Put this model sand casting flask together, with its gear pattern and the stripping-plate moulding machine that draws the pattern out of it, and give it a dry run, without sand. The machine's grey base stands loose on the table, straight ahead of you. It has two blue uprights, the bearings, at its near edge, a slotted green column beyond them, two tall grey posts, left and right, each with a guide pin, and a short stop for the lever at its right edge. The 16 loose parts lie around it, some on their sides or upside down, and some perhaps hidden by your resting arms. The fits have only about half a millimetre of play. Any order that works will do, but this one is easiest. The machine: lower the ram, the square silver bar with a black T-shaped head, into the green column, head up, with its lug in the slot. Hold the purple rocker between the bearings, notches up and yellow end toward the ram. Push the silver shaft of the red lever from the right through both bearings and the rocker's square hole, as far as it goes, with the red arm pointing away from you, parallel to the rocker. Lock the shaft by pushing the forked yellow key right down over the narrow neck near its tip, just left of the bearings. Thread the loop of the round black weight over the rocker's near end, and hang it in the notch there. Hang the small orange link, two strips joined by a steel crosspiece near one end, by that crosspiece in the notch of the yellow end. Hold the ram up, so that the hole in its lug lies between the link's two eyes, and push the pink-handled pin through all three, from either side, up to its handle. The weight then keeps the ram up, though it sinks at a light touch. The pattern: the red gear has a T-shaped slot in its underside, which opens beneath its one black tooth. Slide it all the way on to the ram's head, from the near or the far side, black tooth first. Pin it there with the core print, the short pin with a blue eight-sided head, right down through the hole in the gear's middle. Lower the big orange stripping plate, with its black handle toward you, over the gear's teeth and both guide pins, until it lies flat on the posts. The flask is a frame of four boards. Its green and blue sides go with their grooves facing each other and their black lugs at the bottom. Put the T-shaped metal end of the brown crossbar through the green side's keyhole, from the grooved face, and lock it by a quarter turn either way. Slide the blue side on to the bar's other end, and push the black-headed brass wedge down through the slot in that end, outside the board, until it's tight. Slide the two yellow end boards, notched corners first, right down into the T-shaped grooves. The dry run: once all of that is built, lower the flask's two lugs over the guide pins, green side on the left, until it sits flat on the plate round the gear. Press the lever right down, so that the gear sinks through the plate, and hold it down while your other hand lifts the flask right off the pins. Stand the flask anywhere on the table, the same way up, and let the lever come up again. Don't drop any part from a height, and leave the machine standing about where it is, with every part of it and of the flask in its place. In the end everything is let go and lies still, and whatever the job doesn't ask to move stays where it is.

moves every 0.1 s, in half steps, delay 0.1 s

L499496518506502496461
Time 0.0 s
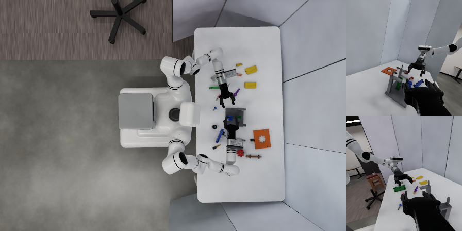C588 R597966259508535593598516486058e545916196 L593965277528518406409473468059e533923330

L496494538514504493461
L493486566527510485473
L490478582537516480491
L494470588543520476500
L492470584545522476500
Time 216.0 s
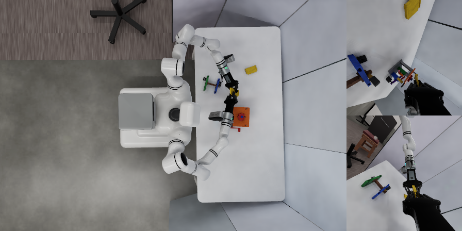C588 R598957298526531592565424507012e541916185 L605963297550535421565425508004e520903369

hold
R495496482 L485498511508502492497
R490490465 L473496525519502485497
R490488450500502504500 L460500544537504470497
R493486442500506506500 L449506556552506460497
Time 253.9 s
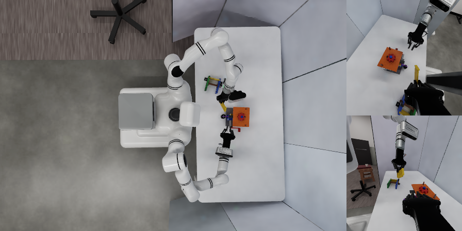C588 R593961243523537590597490479012e527907160 L579955283493592461406480471003e561853354

R520568413491534516500 L463518560535450526497
R521566433493532516500 L465522556535448524497e511510486
R516550467496524510500e477520515 L468530551537448522497e517530487
R510536490498516506500e483520519 L466542550537448522497
R504516504500506502500 L468556543539450518497
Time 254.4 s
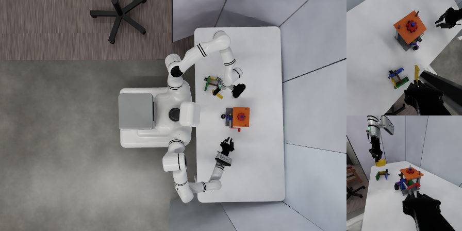C588 R597977227540547579589499455012e520909159 L569963301481598489444480420003e564853348

R504504502 L476566537540450512497
L483568521532462507497e524572463
L490568510524474505497e515586475
L490558504512486505497
L492542502
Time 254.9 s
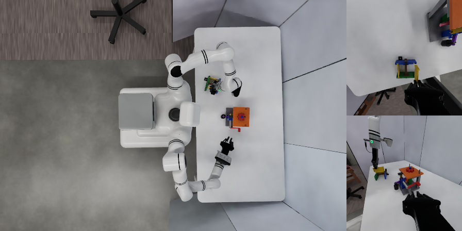C588 R597977227541547578589499454012e519910160 L566978306475597506473499404003e569864340

L498520502
L498506500e496518508
Le496514510
L498502502
L498502500
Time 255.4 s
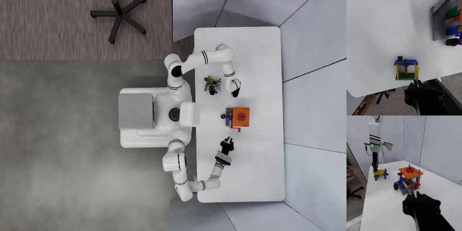C588 R598977227541547578589500454012e519910160 L565981306475596507473500404003e569870339

hold
hold
hold
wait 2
L500500498498500498497
L500502498
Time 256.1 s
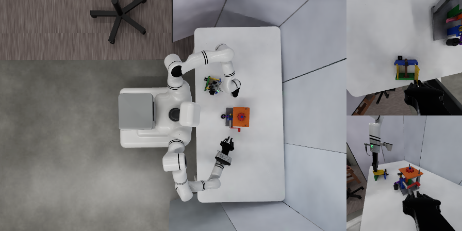C588 R598977227541547578589499454012e519910160 L565982306475597507474500403003e569871340

Le489528520
L500506500e487538519
L492512502
L498510498
L502508498
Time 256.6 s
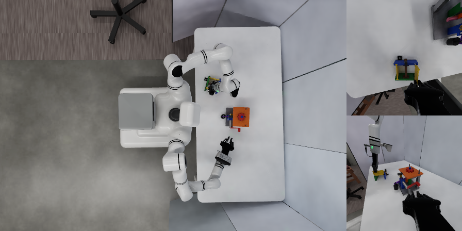C588 R598977227541547578589499454012e519910160 L565983306475597506474500403003e568875342

L502510498e490528510
L502510500e490532510
L500512500
L502512500
L502512498
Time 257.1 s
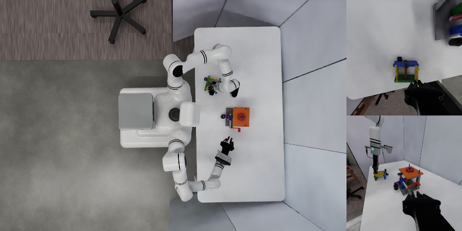C588 R598977227541547578589499454012e519910160 L565986306475597506474500403003e566879342

L502512498
L500512498e490526506
L500512500e490528506
L500514500
L502512500
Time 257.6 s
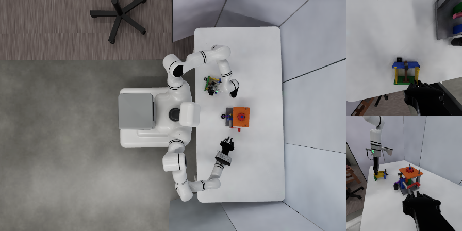C588 R598977227541547578589499454012e519910160 L565989306475597506474500403003e565883342

L502512498
L502512498
L502512500
L502512500
L502514500
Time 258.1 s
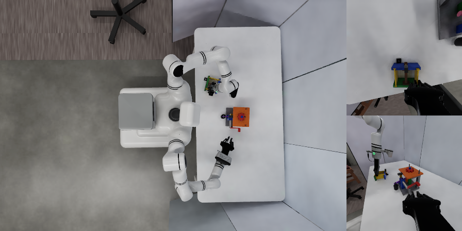C588 R598977227541547578589499454012e519910160 L565992306475597506474500403003e565885341

L502510498e490522502
L502508498e490520504
L500506500
hold
L500500500
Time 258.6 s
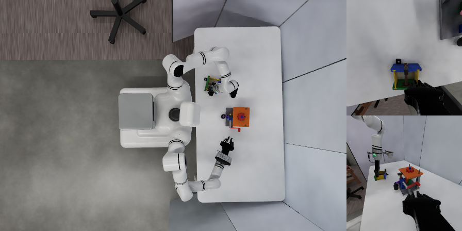C588 R598977227541547578589499454012e519910160 L565994306475597506474500403004e564888341

hold
hold
hold
L500500500500500500514
L500500500500500500508
L500500500500500500505
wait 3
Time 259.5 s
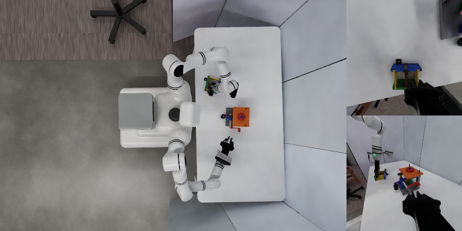C588 R598977227541547578589499454012e519910160 L565994306475597506474500403012e564887342

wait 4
L500482500
L500466500
L506456502498508498500
L506454504494518498500
L503458512488542495500
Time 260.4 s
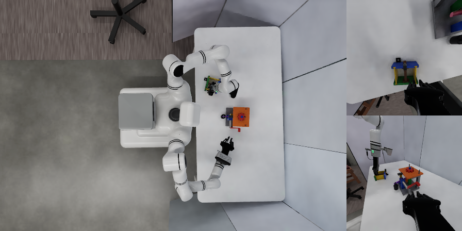C588 R598977227541547578589499454012e519910160 L564987306475597506469498405012e564884344

L503464518484562491500
L501474522484570489500
L501480526484572489500e476486547
L499488530486572491500e472492547
L499494532488570491500
